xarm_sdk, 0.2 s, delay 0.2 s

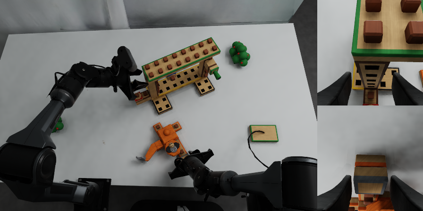R 126 -33 30, 43 24 -87, -49 87 0, 45. L 366 118 194, 30 -64 -70, -91 -42 0, 46. Camera -2 -2 869, 37 8 -93, 2 -100 -8
right.set_servo_cartesian([126.4, -32.7, 29.6, -179.7, 29.7, -150.2])
right.set_gripper_position(380)
left.set_servo_cartesian([365.6, 118.4, 193.6, 179.9, -45.2, -65.1])
left.set_gripper_position(394)

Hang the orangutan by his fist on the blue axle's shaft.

right.set_servo_cartesian([136.0, -29.0, 18.6, -179.9, 30.1, -150.9])
right.set_gripper_position(389)
left.set_servo_cartesian([365.4, 118.4, 193.4, 179.8, -45.2, -65.0])
left.set_gripper_position(387)
